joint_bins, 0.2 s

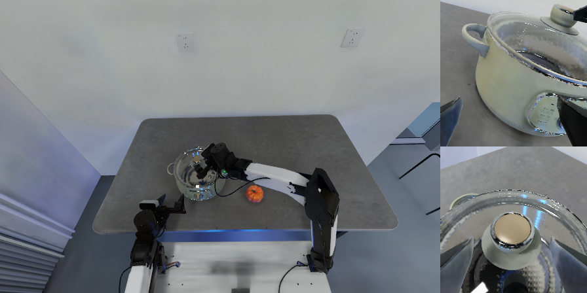R joints 54 110 86 -6 2 0, 359 142 193, 54 66 -52, 77 -63 -1, 72. L joints 2 1 1 -15 16 -13, 230 261 121, 93 -24 -29, -16 -94 29, 87. Camera -124 41 838, 66 2 -75, -1 -100 -3

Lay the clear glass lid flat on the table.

128 141 138 132 129 127 189 128 128 128 128 128 128 255
